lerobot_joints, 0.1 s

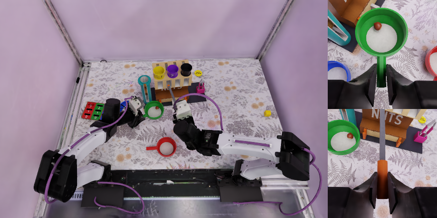R joints 69 73 42 -3 50 16, 234 -48 181, 91 22 -35, 29 -94 18, 18. L joints -18 66 28 3 31 21, 274 138 120, 52 -71 -47, -81 -58 -2, 16. Camera -180 15 967, 50 2 -86, 0 -100 -2
{"right_j1.pos": 69.0, "right_j2.pos": 72.8, "right_j3.pos": 42.3, "right_j4.pos": -3.2, "right_j5.pos": 50.2, "right_j6.pos": 16.3, "right_grip.pos": 21, "left_j1.pos": -18.1, "left_j2.pos": 65.6, "left_j3.pos": 28.0, "left_j4.pos": 3.3, "left_j5.pos": 31.0, "left_j6.pos": 20.7, "left_grip.pos": 18}

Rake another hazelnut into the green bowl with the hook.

{"right_j1.pos": 68.4, "right_j2.pos": 72.8, "right_j3.pos": 43.0, "right_j4.pos": -3.6, "right_j5.pos": 50.3, "right_j6.pos": 16.5, "right_grip.pos": 0, "left_j1.pos": -8.5, "left_j2.pos": 55.9, "left_j3.pos": 20.9, "left_j4.pos": -7.6, "left_j5.pos": 39.7, "left_j6.pos": 27.9, "left_grip.pos": 0}
